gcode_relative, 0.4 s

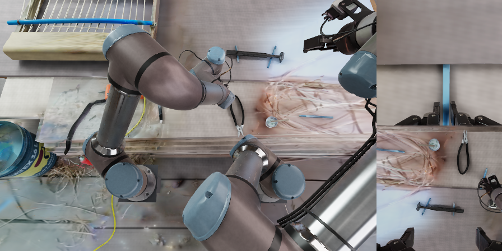R 380 -334 500, 48 3 -88, -3 100 1, 88. L 508 -51 3, 2 0 -100, -4 -100 -1, 17. Camera -35 57 999, 32 1 -95, 1 -100 0

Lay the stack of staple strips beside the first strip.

T2 G91 G1 X1.6 Y4.0 Z83.9 A0.4 B0.7 C-5.4 S19.0
